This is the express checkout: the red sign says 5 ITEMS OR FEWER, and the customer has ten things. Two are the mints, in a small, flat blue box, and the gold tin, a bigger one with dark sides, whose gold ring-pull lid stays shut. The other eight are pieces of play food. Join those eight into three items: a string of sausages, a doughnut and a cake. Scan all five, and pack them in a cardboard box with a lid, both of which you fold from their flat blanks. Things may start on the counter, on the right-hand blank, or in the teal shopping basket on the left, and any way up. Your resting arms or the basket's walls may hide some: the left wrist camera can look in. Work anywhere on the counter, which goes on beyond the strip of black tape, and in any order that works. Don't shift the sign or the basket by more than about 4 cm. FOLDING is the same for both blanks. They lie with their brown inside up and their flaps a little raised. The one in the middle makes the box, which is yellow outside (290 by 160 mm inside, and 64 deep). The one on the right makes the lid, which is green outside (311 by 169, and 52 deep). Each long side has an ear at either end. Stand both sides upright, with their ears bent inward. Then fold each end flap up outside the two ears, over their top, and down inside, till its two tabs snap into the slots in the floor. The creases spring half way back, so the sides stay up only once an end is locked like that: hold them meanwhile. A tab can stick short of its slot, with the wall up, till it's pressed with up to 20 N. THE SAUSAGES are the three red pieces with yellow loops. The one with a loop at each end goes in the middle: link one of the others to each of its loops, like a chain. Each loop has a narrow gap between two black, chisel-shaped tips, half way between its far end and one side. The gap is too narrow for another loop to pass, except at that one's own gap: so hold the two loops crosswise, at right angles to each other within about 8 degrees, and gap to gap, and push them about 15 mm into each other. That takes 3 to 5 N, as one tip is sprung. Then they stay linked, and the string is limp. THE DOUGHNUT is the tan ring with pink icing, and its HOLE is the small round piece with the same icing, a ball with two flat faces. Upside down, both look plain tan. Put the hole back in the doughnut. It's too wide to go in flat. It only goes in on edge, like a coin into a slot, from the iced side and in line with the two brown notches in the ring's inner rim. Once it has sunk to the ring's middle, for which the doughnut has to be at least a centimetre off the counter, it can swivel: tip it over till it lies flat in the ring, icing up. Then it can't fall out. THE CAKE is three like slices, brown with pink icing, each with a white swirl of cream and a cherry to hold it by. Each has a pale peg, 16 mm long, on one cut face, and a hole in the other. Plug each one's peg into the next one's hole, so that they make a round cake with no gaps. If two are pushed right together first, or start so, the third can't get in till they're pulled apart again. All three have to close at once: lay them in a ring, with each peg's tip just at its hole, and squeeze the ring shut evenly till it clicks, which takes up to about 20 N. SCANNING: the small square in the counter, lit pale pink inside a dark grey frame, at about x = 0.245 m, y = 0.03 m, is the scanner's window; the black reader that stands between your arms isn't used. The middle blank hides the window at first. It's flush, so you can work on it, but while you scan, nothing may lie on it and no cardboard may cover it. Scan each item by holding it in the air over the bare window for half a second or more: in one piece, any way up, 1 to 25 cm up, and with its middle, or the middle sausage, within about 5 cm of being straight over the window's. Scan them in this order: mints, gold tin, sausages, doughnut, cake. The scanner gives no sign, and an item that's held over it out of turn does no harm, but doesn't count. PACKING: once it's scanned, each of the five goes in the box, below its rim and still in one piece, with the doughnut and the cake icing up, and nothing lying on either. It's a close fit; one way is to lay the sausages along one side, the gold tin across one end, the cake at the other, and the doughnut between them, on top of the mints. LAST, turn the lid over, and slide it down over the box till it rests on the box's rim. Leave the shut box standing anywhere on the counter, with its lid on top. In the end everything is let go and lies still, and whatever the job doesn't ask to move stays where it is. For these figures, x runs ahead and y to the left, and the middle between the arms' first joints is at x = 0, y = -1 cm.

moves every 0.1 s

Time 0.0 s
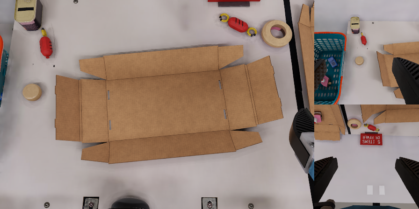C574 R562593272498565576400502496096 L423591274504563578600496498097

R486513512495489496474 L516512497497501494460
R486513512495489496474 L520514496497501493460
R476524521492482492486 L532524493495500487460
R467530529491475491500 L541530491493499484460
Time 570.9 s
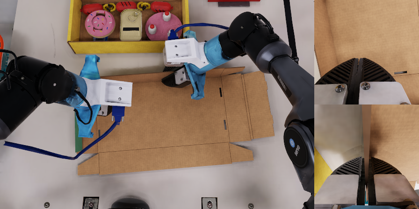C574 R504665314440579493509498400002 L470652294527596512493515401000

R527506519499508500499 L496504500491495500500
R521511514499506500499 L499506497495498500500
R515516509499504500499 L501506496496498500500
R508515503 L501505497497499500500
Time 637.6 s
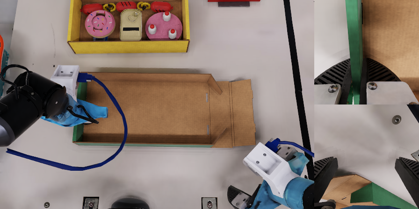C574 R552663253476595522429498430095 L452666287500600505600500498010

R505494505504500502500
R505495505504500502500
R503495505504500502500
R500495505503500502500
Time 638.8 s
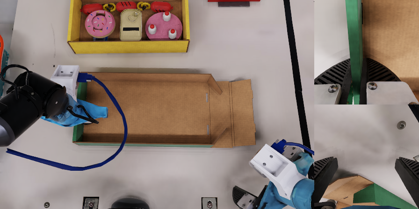C574 R554663253475594523430499429095 L452666287500600505600500498010

R498495506503501502500
R498494507503502501500
R498494506503501501500
R498494507503502501500
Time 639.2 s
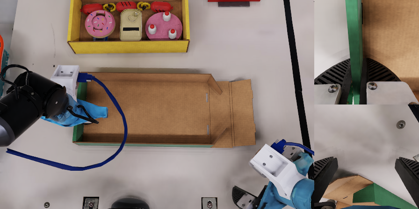C574 R554663253475594523430498429095 L452666287500600505600500498010

R499494507503502501500
R499494507503502501500
R502497518500500503500
R504501529498499506500
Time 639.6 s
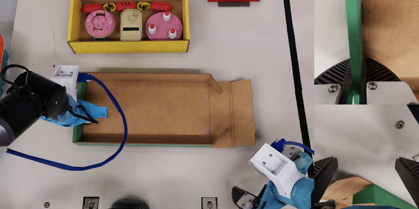C574 R553664254473594519430494428095 L452666287500600505600500498010

R506501540497497508500
R509500548499497508500
R504498539502498505500
R497496526504500503500
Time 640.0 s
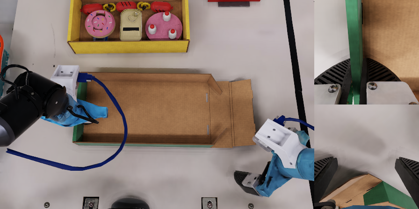C574 R555666263465593511434484426095 L452666287500600505600500498010

R492495517504501501500
R489494513504501501500
R489495513504503501500
R489495513504504501500
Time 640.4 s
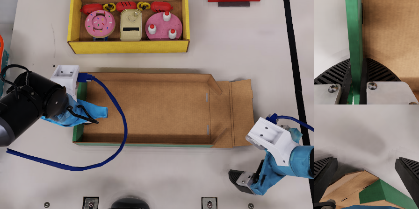C574 R551666263464593510436483425095 L452666287500600505600500498010

R493495512504504501500
R496495511503504501500
R494487511507503500500
R489480512512503499500
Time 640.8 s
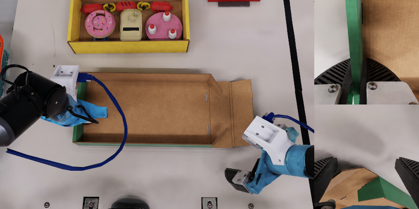C574 R549665264464593512435485425095 L452666287500600505600500498010

R485477512517503494500
R482479510519503489500
R480483509512503490500
R479485509505504493500
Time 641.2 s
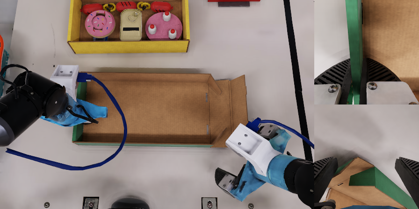C574 R543661264475594524435502424095 L452666287500600505600500498010

R477485509499504496500
R474484511497504497500
R483484513495507502490
R492485515494511507490
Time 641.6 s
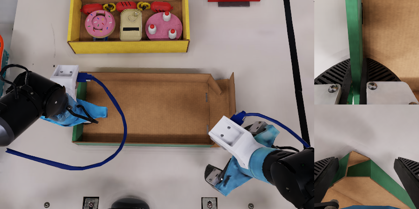C574 R538658266481596519432501427089 L452666287500600505600500498010

R491487516496509508474
R485487516498506507479
R482488517500503505489
R480488517500503505500
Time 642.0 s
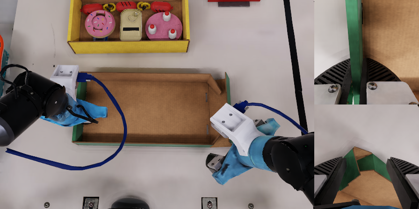C574 R537657268479597516427496431066 L452666287500600505600500498010

R478487519501503506500
R477486520501503506500
R480488519502495506477
R483490519502487505477
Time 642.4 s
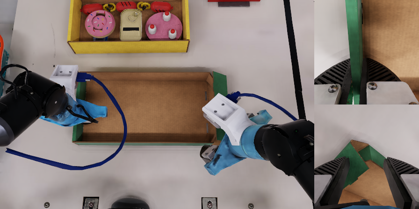C574 R532655272477596514429493430050 L451666287500600505600500499010

R485492517502480505487
R487493516501478504500
R489494515501477504500
R490494515500478504500
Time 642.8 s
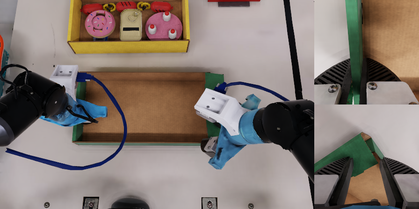C574 R530655276472596506449490415043 L451666287500600505600500499010

R491496513502478503490
R492497511504477503490
R493499511506477502494
R494501512506478501500
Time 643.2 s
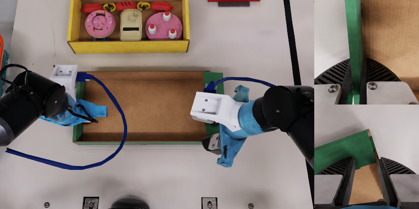C574 R529655277471596499473491404034 L452666287500600506600500499010

R494502513506478501500
R494503512506478501500
R495503511506477501500
R495504510505477501500
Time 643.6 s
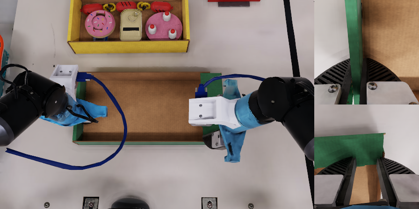C574 R528656280471596497499497400033 L452666287500600506600500499010

R495503508504485501500
R496503507502493502500
R497503507
R498503507
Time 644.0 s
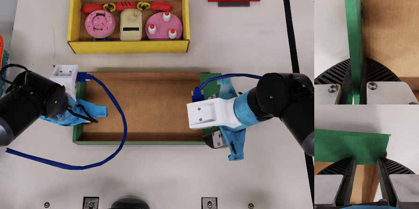C574 R527656280471596495509498400033 L452666287500600506600500499010

R498503507
R498503507
R498503507
R498503507
R498503507
R498503507
R498503507
R498503507
R498503507
R498503507
R498503507
R499503508503507501500
R501503508505513501500
R502503508507519501500
